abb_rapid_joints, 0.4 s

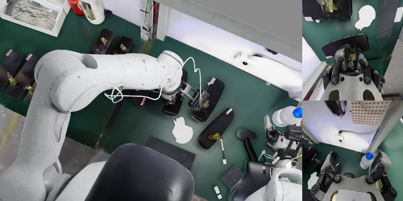R joints -86 -76 121 -128 -50 -26 60, 458 -347 270, 94 24 -25, 25 -97 -1, 120. L joints 137 90 -124 -89 -13 -35 -20, 389 4 151, -8 -23 -97, -99 15 4, 15. Camera 187 2 1227, 15 7 -99, 41 -91 0
T_ROB_R: MoveAbsJ [-86.3,-76.4,121.2,-127.6,-49.6,-25.7,59.5], vmax, fine, tool0;
T_ROB_R: g_MoveTo 120.2;
T_ROB_L: MoveAbsJ [137.2,90.2,-124.1,-89.4,-13.3,-35.3,-20.4], vmax, fine, tool0;
T_ROB_L: g_MoveTo 14.9;

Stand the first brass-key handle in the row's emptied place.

T_ROB_L: MoveAbsJ [130.0,83.3,-124.8,-105.2,-10.4,-30.1,-19.5], vmax, fine, tool0;
T_ROB_L: g_MoveTo 0.0;
